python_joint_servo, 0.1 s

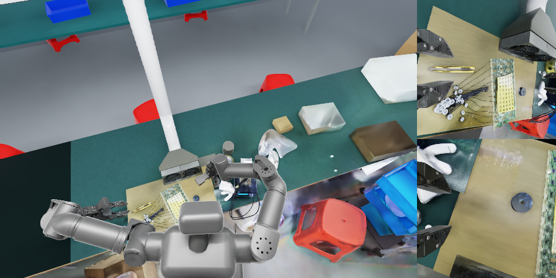R joints -91 -24 118 -96 -16 30 54, 434 -39 55, -2 3 -100, 78 63 0, 57. L joints 31 111 -53 -87 60 -57 -24, 230 454 114, 34 -62 -71, -88 -48 0, 43. Camera -86 -45 1424, 52 2 -85, 3 -100 -1
right.servo_j([-1.591, -0.411, 2.063, -1.674, -0.275, 0.524, 0.940])
right.gripper.move(0.057)
left.servo_j([0.539, 1.945, -0.917, -1.515, 1.043, -1.003, -0.421])
left.gripper.move(0.043)

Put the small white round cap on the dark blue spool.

right.servo_j([-1.589, -0.441, 2.074, -1.580, -0.253, 0.407, 0.962])
right.gripper.move(0.058)
